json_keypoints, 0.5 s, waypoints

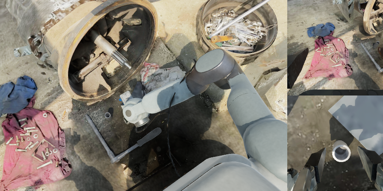R 386 -65 33, 11 -1 -99, -9 -100 0, 51. L 302 446 541, 74 -32 -59, -39 -92 1, 101. Camera 154 35 1343, 22 -15 -96, -56 -83 0
{"right": {"points": [372.6, -64.1, 152.2, 388.7, -29.8, 32.9, 382.3, -100.7, 32.9]}, "left": {"points": [212.6, 485.2, 611.6, 277.9, 390.5, 541.9, 325.7, 502.1, 540.8]}}

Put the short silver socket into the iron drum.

{"right": {"points": [371.2, -63.2, 144.1, 386.8, -28.7, 24.7, 380.7, -100.0, 24.8]}}
